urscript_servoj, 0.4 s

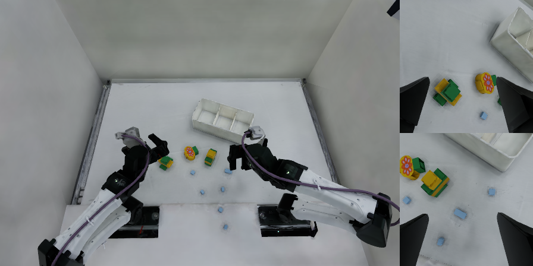R joints 56 49 38 -28 28 30, 200 -126 164, 78 30 -56, 27 -95 -13, 94. L joints -31 32 24 -17 -26 -41, 242 222 162, 92 -5 -39, 15 -88 46, 95. Camera -179 38 963, 52 0 -86, -1 -100 0
servoj([0.9718, 0.8523, 0.6575, -0.4852, 0.4934, 0.5215]) # right
rq_move(1) # right
servoj([-0.5461, 0.5555, 0.4159, -0.3046, -0.4541, -0.7177]) # left
rq_move(0) # left

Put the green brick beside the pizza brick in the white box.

servoj([-0.6231, 0.8138, 0.5742, -0.3428, -0.3401, -0.4445]) # left
rq_move(119) # left
